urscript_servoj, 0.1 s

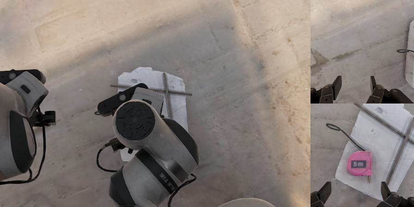R joints 16 4 18 -132 -1 137 18, 431 58 177, 1 2 -100, 28 -96 -1, 89. L joints 5 -1 2 -131 0 130 14, 503 306 221, 0 0 -100, -12 -99 0, 56. Camera 351 31 1180, 16 -3 -99, -17 -99 0
servoj([0.2731, 0.0740, 0.3211, -2.3070, -0.0172, 2.3905, 0.3059]) # right
rq_move(0) # right
servoj([0.0954, -0.0245, 0.0432, -2.2945, 0.0038, 2.2654, 0.2450]) # left
rq_move(96) # left

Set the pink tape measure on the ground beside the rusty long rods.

servoj([0.2769, 0.0845, 0.3216, -2.2843, -0.0331, 2.3618, 0.3294]) # right
